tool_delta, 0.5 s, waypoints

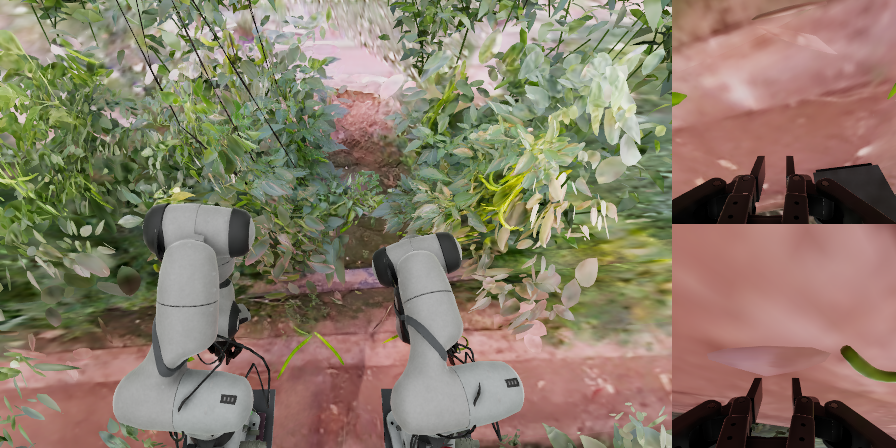R 443 1489 346, 39 73 -56, 81 1 58, 31. L -352 1364 332, -9 91 -40, 98 0 -21, 23. Camera 1509, 2 84 54, 100 -2 0

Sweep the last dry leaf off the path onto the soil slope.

R504500504500500501501 L500500500500500500499
